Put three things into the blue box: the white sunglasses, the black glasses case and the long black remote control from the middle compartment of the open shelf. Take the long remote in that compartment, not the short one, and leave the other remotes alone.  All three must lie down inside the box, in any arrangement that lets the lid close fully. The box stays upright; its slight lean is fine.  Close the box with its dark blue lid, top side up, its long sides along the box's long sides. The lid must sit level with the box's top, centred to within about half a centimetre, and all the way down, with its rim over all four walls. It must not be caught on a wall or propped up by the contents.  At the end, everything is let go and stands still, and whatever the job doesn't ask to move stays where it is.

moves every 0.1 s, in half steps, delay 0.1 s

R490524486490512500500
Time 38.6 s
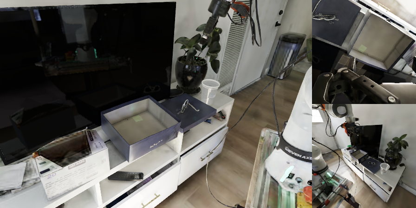C532 R549557463473596503465493406087e643479370

R481550471480524503500
R481546473480522503500
R473558467478528503500
R467562461474534505500
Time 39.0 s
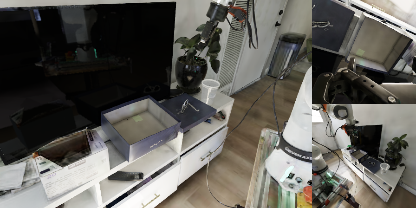C532 R548563460474596497457485411087e641478371

R473548469480528505500
R471554465478530503500
R469560463474534505500
R473546469478528505500
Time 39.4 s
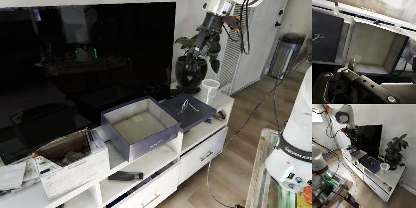C532 R544572454471595489444475421087e638477373

R473554467476530503500
R469560463474534505500
R475548471480528505500
R473556467478530503500
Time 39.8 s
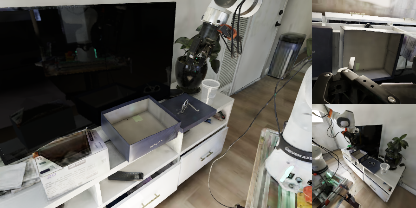C532 R540580449469593482435465433087e634476376

R471562463474536503500
R475546473478528503500
R475556469476530503500
R473560467474536505500
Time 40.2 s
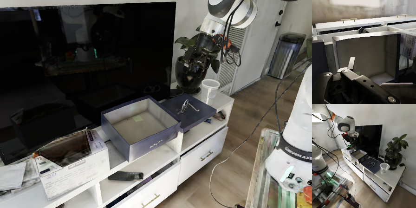C532 R537588444465591477427458446087e630476379

R477548475480530505500
R477556471476532503500
R473560467472536503500
R479546475478528503500
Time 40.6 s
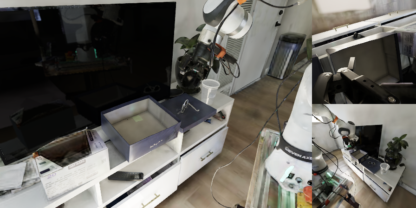C532 R533596439459587471421451464087e625476382

R479556473478530501500
R473562469474534501500
R479548475480528501500
R479558473478530501500
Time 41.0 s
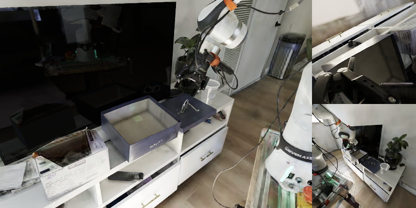C532 R530604434454583467417447482087e619476386

R475564469476534503500
R481550477480526503500
R483560475480528501500
R477566473476532503500
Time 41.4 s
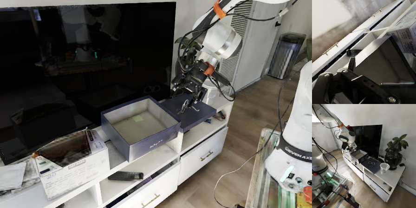C532 R526612429449578464416446501087e611477389

R481550481482526503500
R481560477480526501500
R475564473476530503500
R477548479480524503500
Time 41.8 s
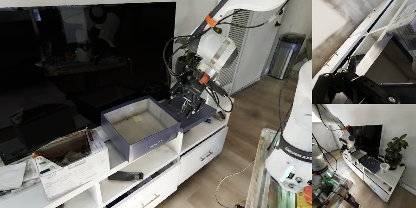C532 R523620425443574464418446520087e602478391

R475556473478526503500
R467562469474530505500
R469546477480524505500
R471560477480526505500
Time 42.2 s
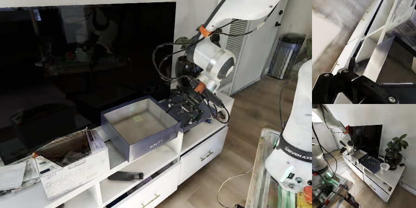C532 R521629420437569464423449537087e593482394

R469568479476530505500
R473556483480524505500
R477570483480526505500
R478578487480530505500
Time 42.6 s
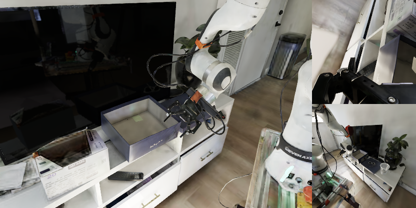C532 R518637416432565466429453552087e583487396

R480570489482528505500
R486582491482528505500
R486586495482530505500
R488584496484530507500
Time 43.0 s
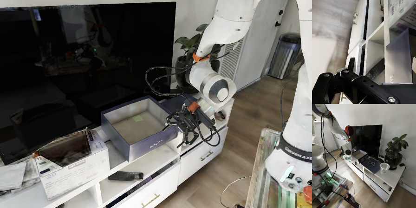C532 R516648413427561470438458567087e572495399

R490592498484530505500
R492598500484532505500
R494600500484532507500
R496604500484532507500
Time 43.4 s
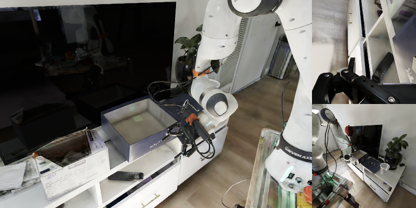C532 R516661411422558477450464579087e562506404

R498606500484532507500
R498608502484534505500
R496578504490524504500
R494578504490524504500
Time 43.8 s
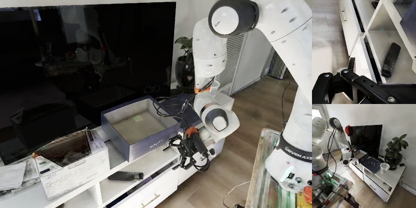C532 R517675409419556484462470588087e555520410

R492580504488528506500
R494590502486532506500
R496572502488526504500
R496578506486528505500
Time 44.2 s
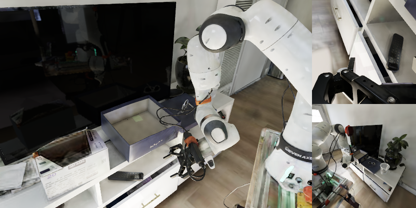C532 R517686408417554490473475593087e552532414

R492582510484532505500
R490582512484534507500
R485588521482538507500e520604557
R479592531480542507500e530608565
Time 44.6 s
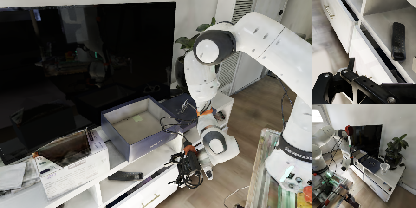C532 R516697409415553498486481597087e551544419

R479574535482538507500
R474568549482538507500
R472560555482538507500
R468554553482536505500e544562548
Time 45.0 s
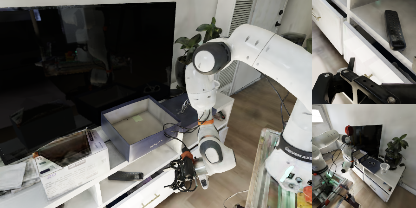C532 R513707414414551509504488599087e555556426

R475538537486526505500e544546548
R479534535488522502500
R485528535490520502500
R485528531492518500500e539532537
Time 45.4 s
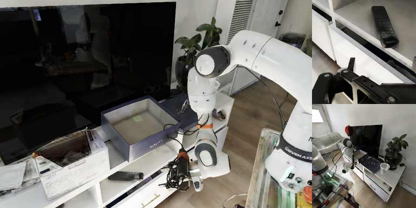C532 R509712420414549516515494599087e560562431

R485524525492516500500e539530535
R487522520492516500500
R491520520494512500500
R493520516494510498500
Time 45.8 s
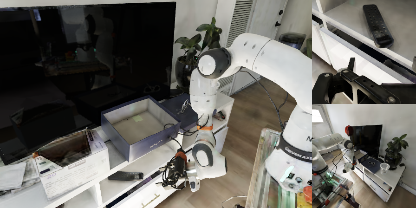C532 R507714423415549520522498598087e564565435

R493518514494510498500e535524527
R491516514494510500500e539524529
R494512512496508500500
R500510510
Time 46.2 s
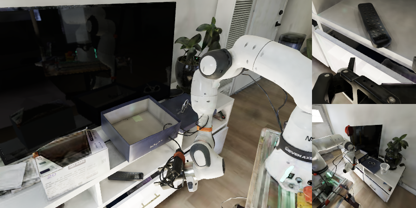C532 R505716425416549523526500597087e567568437

R502508502
R500504496
R498502494
hold
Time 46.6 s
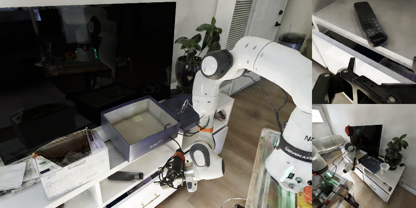C532 R506717425416549524527500596087e569569438

hold
hold
hold
hold
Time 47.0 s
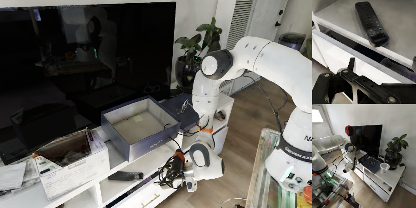C532 R506717425416549523527500596087e569569439

hold
hold
hold
hold
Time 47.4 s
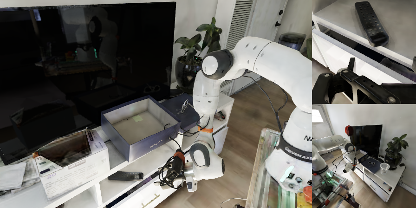C532 R506717425416549523527500596087e569569439

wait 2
R480504507
R458510514500500502500
R441514518502500504500
R433518518e498534490
R431522517500502504500e498538488
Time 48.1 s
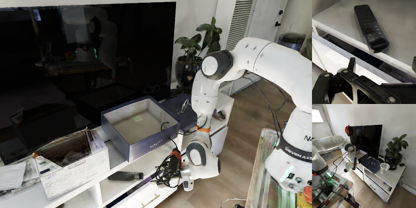C532 R499718428415548523526500596087e569571438

R431524517500502504500
R441526516
R449528516
R454528512
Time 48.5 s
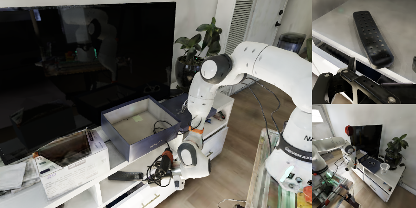C532 R490720431415547524527500596087e569575437

R456526508
R460526505e491534480
R462524503e491534480
R466524503
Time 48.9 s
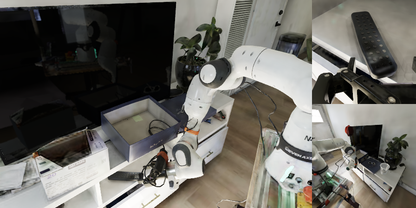C532 R484723432415547524527499596087e568579435

R470524503
R478520501
R484514497
R490510494
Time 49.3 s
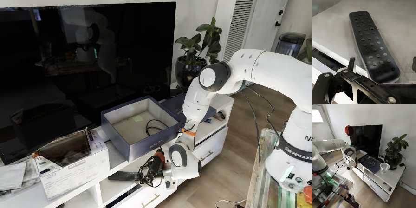C532 R481725434415547525527499596087e568582434

R492506492
R494504492
R494502492
R496502496
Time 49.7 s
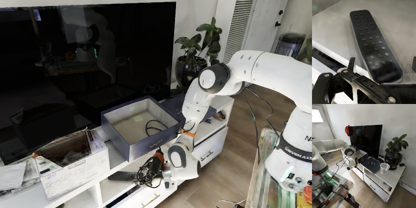C532 R480725433415546524527499596087e567583433

R500500500
hold
R504500504
R506502504
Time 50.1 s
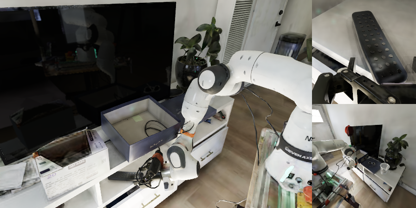C532 R480725432415546524527500596087e567583432

R506502504
R506502504500500500460
R506500504500500500460
R506500504500500500460
R504500504500500500460
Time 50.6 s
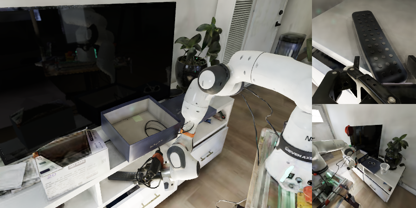C532 R480726432415546524527500596065e567583432

R504500504500500500460
R506500504500500500460
R506500504500500500460
R506500504502500500460
